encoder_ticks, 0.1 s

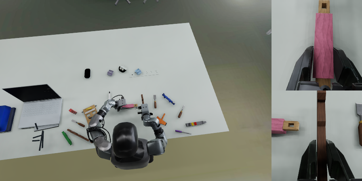R joints -22 -19 6 -33 71 71 -58, 279 -117 53, 70 3 -71, 5 -100 1, 12. L joints -71 41 -70 33 -37 9 -53, 319 27 20, 1 -70 -71, -100 -5 3, 28. Camera 24 -35 1083, 38 -3 -93, -7 -100 0
1802,1837,2111,1673,2855,2858,1394,12,1246,2515,1255,2420,1624,2152,1442,28

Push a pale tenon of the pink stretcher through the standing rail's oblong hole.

1802,1837,2111,1673,2855,2858,1394,0,1244,2499,1257,2447,1628,2132,1440,0
